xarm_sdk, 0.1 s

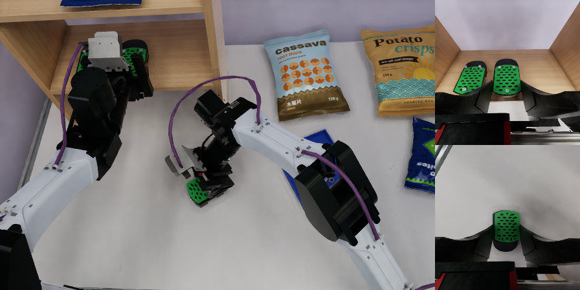R 304 99 36, -40 59 -70, 83 56 -2, 60. L 487 244 248, 99 0 -14, 0 -100 0, 65. Camera -14 -12 852, 46 9 -88, 4 -100 -8
right.set_servo_cartesian([303.6, 99.2, 35.7, -178.8, -45.3, 122.9])
right.set_gripper_position(580)
left.set_servo_cartesian([486.8, 244.1, 248.0, 178.4, -82.2, 1.9])
left.set_gripper_position(634)

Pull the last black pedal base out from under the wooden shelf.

right.set_servo_cartesian([302.0, 97.9, 37.9, -177.3, -45.3, 121.8])
right.set_gripper_position(183)
left.set_servo_cartesian([496.7, 246.2, 248.4, 178.9, -81.8, 1.3])
left.set_gripper_position(234)
